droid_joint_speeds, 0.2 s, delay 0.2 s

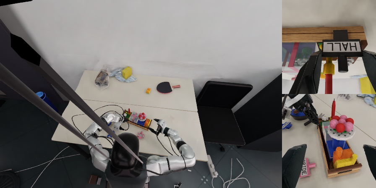R joints -52 -93 73 -8 81 -25 34, 295 -130 145, 49 83 -26, 86 -51 0, 75. L joints -77 50 -61 11 69 -52 -35, 362 97 56, 47 -16 -87, 31 95 -1, 53. Camera -119 -57 1012, 62 3 -79, 8 -100 3

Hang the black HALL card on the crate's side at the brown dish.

[0.00, 0.00, 0.00, 0.00, 0.00, 0.00, 0.00, 0.08, 0.05, 0.04, 0.00, -0.07, 0.05, 0.06, 0.01, 0.17]
